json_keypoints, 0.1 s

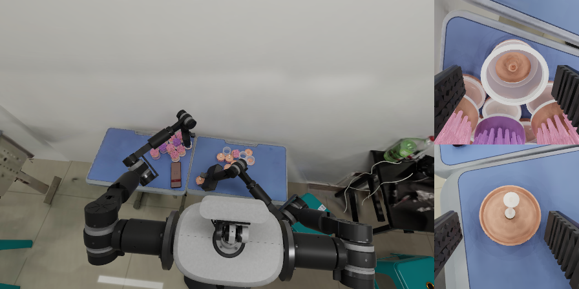R 385 140 47, 13 55 -82, 97 -25 -2, 64. L 634 265 55, 1 -1 -100, -96 -27 -1, 66. Camera -91 36 1301, 50 3 -87, 8 -100 1
{"right": {"points": [369.3, 73.5, 146.0, 343.9, 150.3, 48.0, 425.2, 129.7, 46.6]}, "left": {"points": [632.9, 266.2, 174.8, 592.9, 253.5, 54.4, 675.5, 277.1, 55.2]}}

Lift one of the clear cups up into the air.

{"right": {"points": [367.8, 62.3, 178.3, 343.6, 140.4, 80.9, 425.4, 119.8, 80.5]}, "left": {"points": [631.4, 265.2, 156.3, 590.6, 252.9, 36.2, 673.2, 276.3, 36.4]}}
